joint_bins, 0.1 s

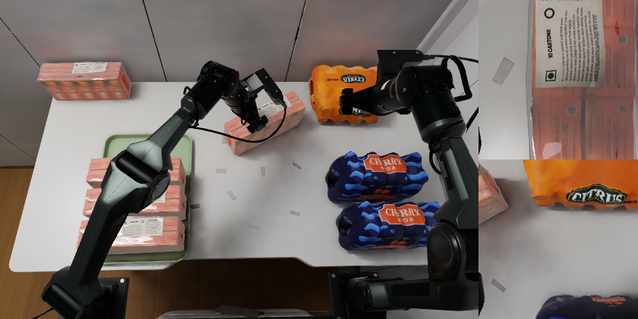R joints 0 94 -84 -3 61 2, 402 -314 261, 43 -1 -90, 0 -100 1, 100. L joints -35 144 -139 -10 67 28, 463 -61 133, 22 -36 -91, -87 -49 -1, 100. Camera 2 -2 862, 40 -3 -92, -1 -100 2

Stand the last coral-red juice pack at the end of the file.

128 128 128 128 128 128 254 128 132 123 129 130 128 255
